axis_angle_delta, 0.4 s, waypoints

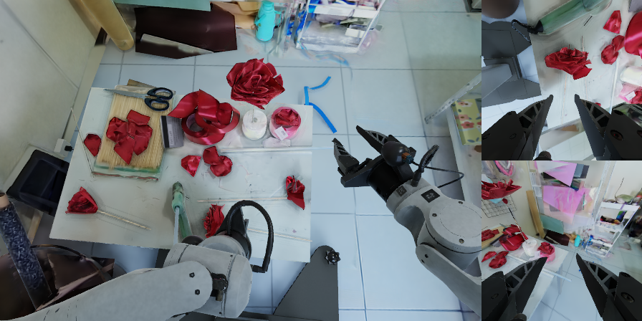R 540 -155 153, 78 44 -45, 49 -87 0, 59. L 321 45 74, 30 -14 -94, 95 -3 30, 44. Camera 269 41 734, 32 3 -95, 11 -99 1

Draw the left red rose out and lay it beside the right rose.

right position: -0.1 0.1 0.0; rotation: -0.49 0.72 0.49 0.7; gripper: 6.0
left position: -0.4 0.2 1.2; rotation: 0.38 -0.65 -0.65 0.9; gripper: 4.5
